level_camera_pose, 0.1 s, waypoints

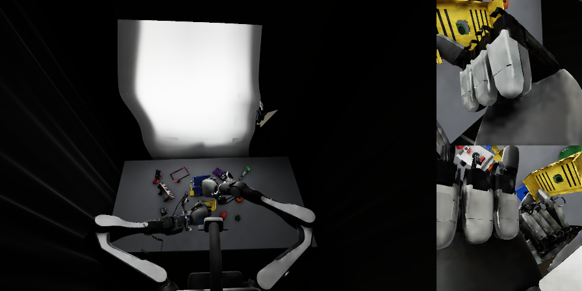R 19 1011 492, 19 95 23, 97 -16 -16, 89, tips 25 135 75, 30 18 84, 25 75 10, 40 75 -2, 55 74 -17. L -83 1095 406, 0 97 26, 99 -3 11, 2, tips 35 -86 65, 34 -56 67, 16 -73 11, 30 -72 -4, 44 -72 -18. Camera 1192, 2 79 62, 100 -3 0
R505753373519595523597484484089t500500500i500500500m500500500r500500500l500500500 L479774351500597526599497511002t500500500i500500500m500500500r500500500l500500500

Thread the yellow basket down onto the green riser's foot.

R505752373519595523597484483095t500499500 L479774351500597525599497511000
